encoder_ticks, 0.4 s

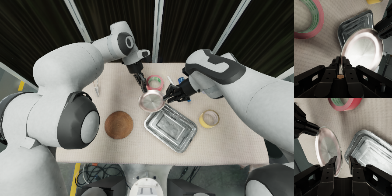R joints 8 13 -3 -128 49 120 -68, 483 -78 151, -18 63 -76, -16 -78 -61, 24. L joints 0 41 -12 -87 -20 95 8, 544 45 123, -57 -36 -74, -62 -41 67, 6. Camera 187 15 865, 38 2 -92, 5 -100 0
2143,2192,2011,591,2604,3416,1274,24,2052,2513,1908,1060,1820,3125,2135,6

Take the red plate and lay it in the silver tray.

2142,2187,2013,587,2602,3413,1274,0,2052,2513,1908,1060,1820,3125,2135,0
